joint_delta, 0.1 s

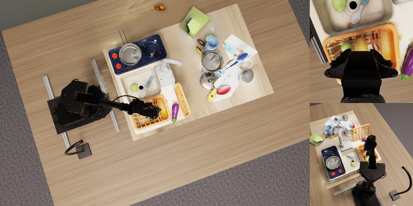R joints -28 2 26 9 68 -109, 241 -108 130, 0 15 -99, 97 -23 -3, 41. Camera 222 -209 1243, 5 11 -99, 95 -32 1

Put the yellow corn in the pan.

R508517519500473494499
